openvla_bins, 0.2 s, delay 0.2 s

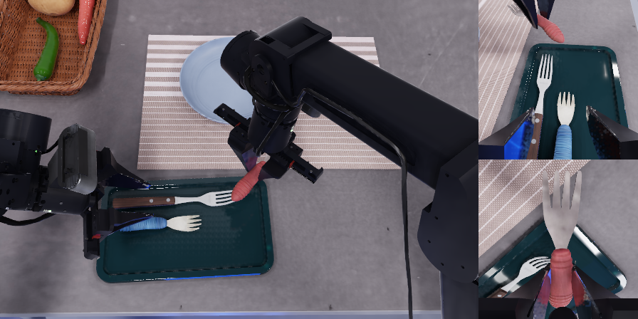R 26 19 697, -14 57 81, 78 57 -27, 18. L -136 58 649, 79 15 59, 18 87 -47, 46. Camera 699, 3 -47 -88

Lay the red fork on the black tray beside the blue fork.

120 132 125 128 140 150 0 137 126 125 128 125 126 133
